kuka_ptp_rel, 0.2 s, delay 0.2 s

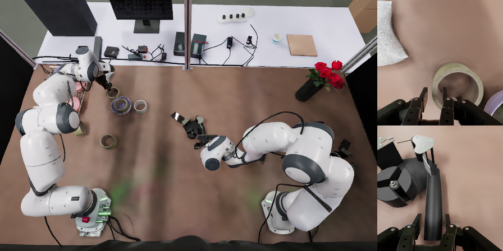R joints 35 27 19 -131 -93 147 135, 359 -106 25, 56 2 -83, 3 -100 0, 42. L joints 5 49 -4 -77 3 125 28, 733 569 65, -2 0 -100, -46 -89 1, 28. Camera 3 3 1182, 38 -1 -92, 1 -100 1

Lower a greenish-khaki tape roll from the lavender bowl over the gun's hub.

R: GRIP(42.4)
L: PTP_REL {A1 -0.01, A2 -0.13, A3 0.00, A4 -0.12, A5 0.00, A6 0.00, A7 -0.02}
L: GRIP(27.6)
